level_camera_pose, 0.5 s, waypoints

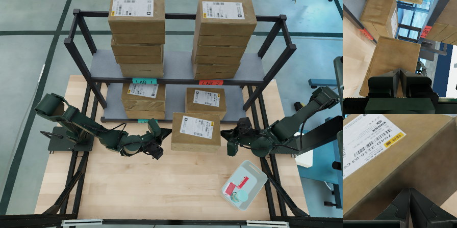R 227 801 294, -80 47 38, 58 40 71, 0. L 14 809 305, 87 16 47, 4 -97 25, 0. Camera 1028, 2 90 43, 100 -3 0
R557700323420547538558540571000 L503702326587516547504403525000

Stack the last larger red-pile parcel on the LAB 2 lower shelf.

R556700323420547538558541571000 L504701326587515546503403526000
